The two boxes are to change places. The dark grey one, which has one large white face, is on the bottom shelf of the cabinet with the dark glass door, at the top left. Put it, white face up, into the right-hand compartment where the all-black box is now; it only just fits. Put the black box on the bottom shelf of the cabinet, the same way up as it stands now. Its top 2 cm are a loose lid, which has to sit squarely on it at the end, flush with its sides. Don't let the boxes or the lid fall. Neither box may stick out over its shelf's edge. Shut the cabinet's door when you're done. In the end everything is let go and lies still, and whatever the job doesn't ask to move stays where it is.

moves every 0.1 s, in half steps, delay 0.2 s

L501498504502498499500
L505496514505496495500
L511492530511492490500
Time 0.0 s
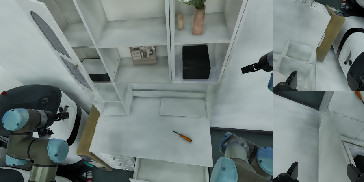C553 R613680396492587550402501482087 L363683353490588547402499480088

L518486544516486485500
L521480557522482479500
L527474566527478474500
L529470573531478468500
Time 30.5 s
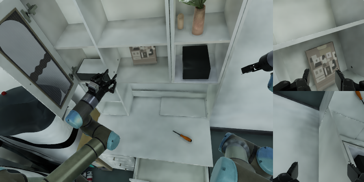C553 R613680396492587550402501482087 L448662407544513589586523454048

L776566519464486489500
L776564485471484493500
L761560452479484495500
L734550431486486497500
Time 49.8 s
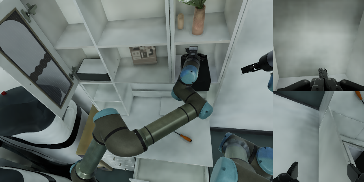C553 R613680396492587550402501482087 L555681440531538587595492469000

L436470362496502493500
L428480367496502493500
L423490378495502495500
L427500395495502495500
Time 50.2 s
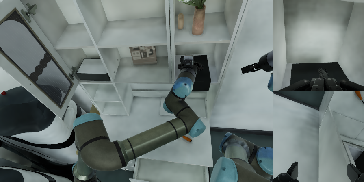C553 R613680396492587550402501482087 L544676416534540585594487469000

L440504419
L461504451
L483502479
L497500497
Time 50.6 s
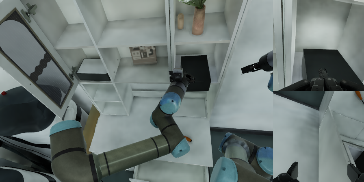C553 R613680396492587550402501482087 L533676399536541584593484468000

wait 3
L490502508
L458504529
L409506560497498503500
L355508585497496505500
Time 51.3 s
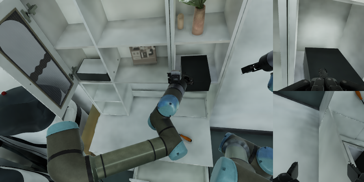C553 R613680396492587550402501482087 L530677400536541584593484468000

L310508599497494505500
L273510600499492506500
L242508590499492506500
L221508570499492506500
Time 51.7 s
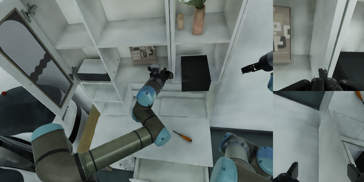C553 R613680396492587550402501482087 L498678417531543584595487471000

L207506544501492504500
L206506515505490505500
L215506486507492506500
L233506462507492506500
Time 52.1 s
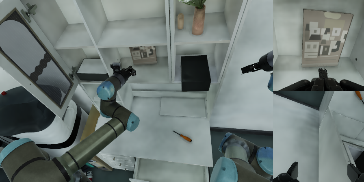C553 R613680396492587550402501482087 L445679427525544586597490477000

L259504442506492508500
L289504429508492508500
L325502425508494508500
L363504431509496506500
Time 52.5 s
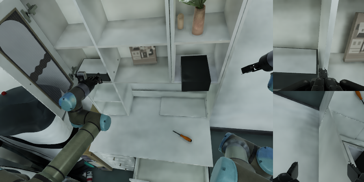C553 R613680396492587550402501482087 L399680418519541589598496481000

L401502444505496505500
L441502463
L475500484
L495504495
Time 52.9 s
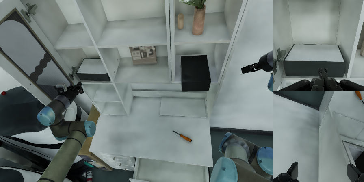C553 R613680396492587550402501482087 L379680407515538591599500484000

hold
hold
hold
hold
